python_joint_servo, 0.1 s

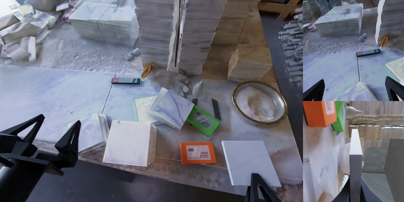R joints 38 -24 17 110 72 -23 -21, 361 -201 67, 100 3 -8, 8 0 100, 11. L joints -33 7 2 -125 -1 15 4, 437 239 172, 97 -6 -25, -10 -99 -13, 84. Camera 349 8 448, 47 10 -88, 7 -99 -7
right.servo_j([0.661, -0.422, 0.300, 1.916, 1.252, -0.394, -0.371])
right.gripper.move(0.011)
left.servo_j([-0.584, 0.128, 0.027, -2.178, -0.023, 0.266, 0.061])
left.gripper.move(0.084)

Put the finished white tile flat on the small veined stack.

right.servo_j([0.653, -0.468, 0.299, 1.942, 1.252, -0.344, -0.362])
right.gripper.move(0.000)
left.servo_j([-0.599, 0.175, 0.016, -2.160, -0.073, 0.194, 0.066])
left.gripper.move(0.083)
